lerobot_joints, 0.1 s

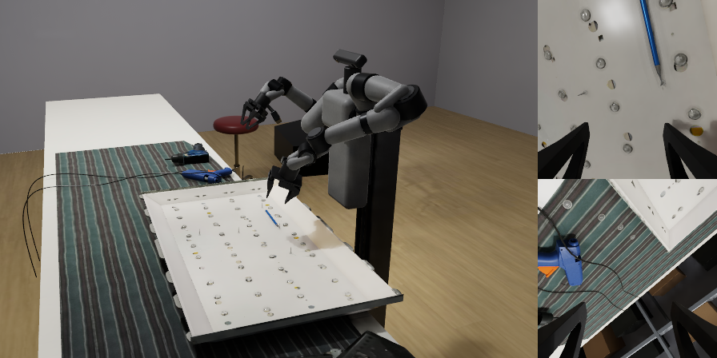R joints 52 55 109 -144 17 -42 -84, 279 -309 272, 64 6 -77, 52 70 49, 68. L joints -64 89 -80 -140 -4 14 -40, 323 156 144, 25 -33 -91, -89 30 -35, 60. Camera 913 1702 812, -32 -88 -34, -94 34 0
{"right_j1.pos": 51.9, "right_j2.pos": 55.3, "right_j3.pos": 108.7, "right_j4.pos": -144.5, "right_j5.pos": 17.1, "right_j6.pos": -41.9, "right_j7.pos": -84.4, "right_grip.pos": 76, "left_j1.pos": -64.0, "left_j2.pos": 89.3, "left_j3.pos": -80.5, "left_j4.pos": -139.9, "left_j5.pos": -4.3, "left_j6.pos": 13.7, "left_j7.pos": -39.6, "left_grip.pos": 66}

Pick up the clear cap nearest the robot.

{"right_j1.pos": 54.7, "right_j2.pos": 52.7, "right_j3.pos": 104.7, "right_j4.pos": -144.5, "right_j5.pos": 17.3, "right_j6.pos": -34.0, "right_j7.pos": -84.0, "right_grip.pos": 69, "left_j1.pos": -67.9, "left_j2.pos": 88.9, "left_j3.pos": -83.0, "left_j4.pos": -135.7, "left_j5.pos": -5.7, "left_j6.pos": 3.4, "left_j7.pos": -34.5, "left_grip.pos": 56}
